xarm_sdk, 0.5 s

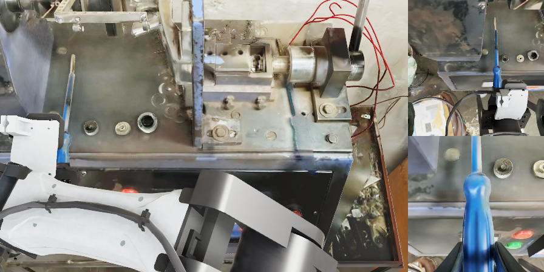R 254 211 376, 63 0 -77, 1 -100 0, 25. L 276 277 629, 46 1 -89, 2 -100 0, 98. Camera 3 17 1019, 43 -2 -90, 0 -100 2
right.set_servo_cartesian([253.5, 211.1, 376.1, 179.7, -39.4, 0.8])
right.set_gripper_position(213)
left.set_servo_cartesian([275.7, 276.6, 629.4, -179.8, -27.1, 0.8])
left.set_gripper_position(850)

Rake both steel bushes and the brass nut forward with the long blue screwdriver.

right.set_servo_cartesian([289.2, 229.2, 358.7, 179.8, -43.5, -2.9])
right.set_gripper_position(0)
